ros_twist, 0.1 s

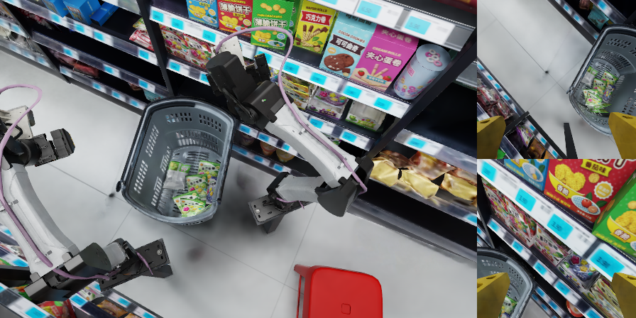R 299 -220 234, 84 -31 -45, -19 -94 29, 94. L 275 294 203, 51 2 -86, -1 -100 -2, 94. Camera -185 -23 865, 36 -15 -92, -39 -92 0

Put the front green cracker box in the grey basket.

right_twist: {linear: {x: -0.046, y: -0.056, z: 0.058}, angular: {x: 0.00, y: -0.76, z: -0.67}}
right_gripper: {position: 0.094}
left_twist: {linear: {x: 0.000, y: 0.000, z: 0.000}, angular: {x: 0.00, y: 0.00, z: 0.00}}
left_gripper: {position: 0.094}
